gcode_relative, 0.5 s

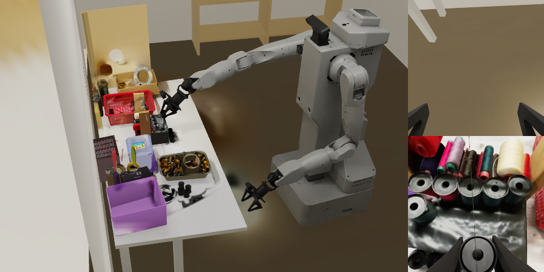R 932 -123 119, 73 1 -68, 2 -100 0, 30. L 591 273 -312, 78 4 -62, -3 -99 -11, 89. Base. Camera 1495 2097 1708, -27 -75 -61, -94 34 0

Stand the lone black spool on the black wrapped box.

T1 G91 G1 X17.4 Y4.9 Z6.2 A0.2 B-0.6 C-0.4 S19.7
